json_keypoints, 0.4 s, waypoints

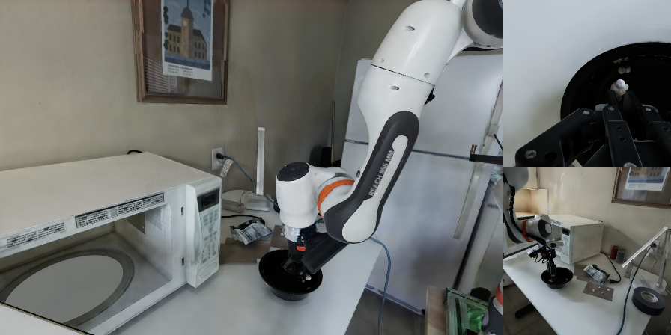R 413 -5 56, -3 -34 -94, 31 89 -34, 14. Camera 197 563 522, 58 -77 -27, -79 -61 6
{"arm": {"points": [416.5, 35.9, 168.3, 407.6, -20.4, 61.4, 418.1, 9.6, 50.1]}}

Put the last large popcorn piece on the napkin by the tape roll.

{"arm": {"points": [454.7, 16.6, 213.9, 449.0, -37.2, 105.5, 458.7, -6.3, 95.0]}}
